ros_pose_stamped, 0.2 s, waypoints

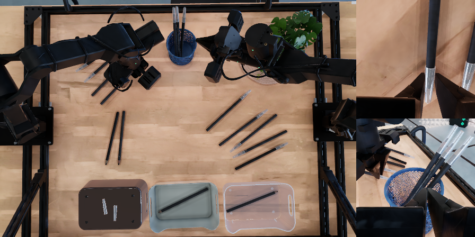R 224 -48 132, 37 84 -39, 91 -41 0, 0. L 184 146 22, 1 0 -100, 70 72 0, 10. Camera -19 12 859, 4 1 -100, -2 -100 -1
right_pose: {position: {x: 0.2240, y: -0.0478, z: 0.1317}, orientation: {x: -0.700, y: -0.453, z: -0.463, w: 0.302}}
right_gripper: {position: 0.0000}
left_pose: {position: {x: 0.1844, y: 0.1459, z: 0.0223}, orientation: {x: 0.375, y: 0.927, z: 0.001, w: 0.003}}
left_gripper: {position: 0.0096}

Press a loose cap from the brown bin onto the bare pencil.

left_pose: {position: {x: 0.1845, y: 0.1455, z: 0.0136}, orientation: {x: 0.375, y: 0.927, z: 0.001, w: 0.002}}
left_gripper: {position: 0.0000}
